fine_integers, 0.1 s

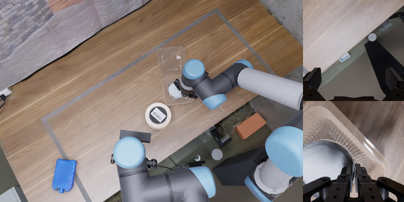R 478 -104 53, 0 0 -100, -95 -32 0, 4. L 324 257 308, -2 3 -100, -66 -75 -1, 85. Camera 238 248 1252, 24 -16 -96, -57 -82 0
47832,-10417,5299,-25522,18297,-50,414,32421,25717,30762,-29198,11074,422,8491

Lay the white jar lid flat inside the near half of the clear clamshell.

47661,-10443,4605,-25546,18321,19,8,32417,25719,30756,-29197,11074,425,8491
